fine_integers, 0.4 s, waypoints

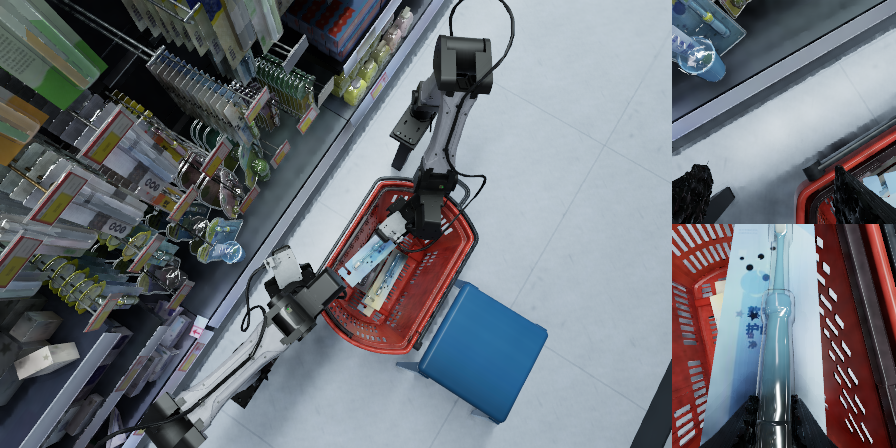R -111 -67 423, 14 47 -87, 97 -23 3, 18. L 40 176 546, 47 -28 -84, -53 -85 -2, 62. Camera -89 173 1488, 11 -16 -98, -84 -55 0
-11085,-6741,42290,-21803,-17338,-5984,1768,3952,17580,54555,27715,-8035,8243,6166

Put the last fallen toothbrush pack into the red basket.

-15529,-2877,32781,-20039,-19824,-4165,1248,4954,18088,56011,27617,-7689,8791,6200
